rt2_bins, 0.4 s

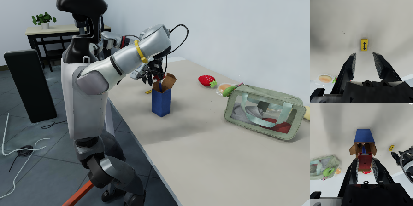R 276 6 189, 28 7 -96, -25 97 0, 29. L 325 224 62, 19 6 -98, -29 96 1, 39. Camera -60 -638 483, 38 77 -50, 90 -45 0

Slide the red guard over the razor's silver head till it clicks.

0 133 129 109 124 143 127 255 128 128 128 128 128 128 133
